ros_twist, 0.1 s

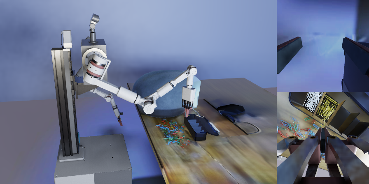R 635 -385 106, -5 -3 -100, 47 -88 1, 0. L 284 431 -336, 30 0 -95, 1 -100 0, 78. Base. Camera 26 -1959 873, 17 92 -34, 98 -18 0

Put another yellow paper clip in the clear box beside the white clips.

right_twist: {linear: {x: 0.019, y: 0.008, z: -0.032}, angular: {x: 0.00, y: 0.03, z: -0.01}}
right_gripper: {position: 0.000}
left_twist: {linear: {x: 0.000, y: 0.000, z: 0.000}, angular: {x: 0.00, y: 0.00, z: 0.00}}
left_gripper: {position: 0.078}
cmd_vel: {linear: {x: 0.000, y: 0.000}, angular: {z: 0.00}}
